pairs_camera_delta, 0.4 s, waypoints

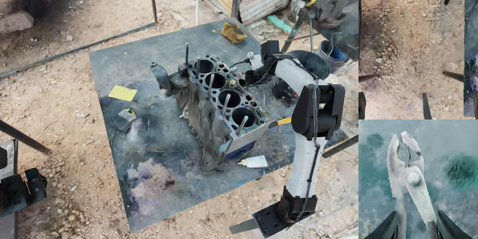R 327 -177 928, -11 8 99, 96 -25 13, 37. L -362 160 451, -21 10 97, 91 -34 23, 98. Camera 773, 0 -54 -84

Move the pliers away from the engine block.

R: position x=-3 y=+8 z=+8 rotation rx=-0.9 ry=-1.4 rz=+0.1 grip=-11 | L: position x=+0 y=+0 z=+0
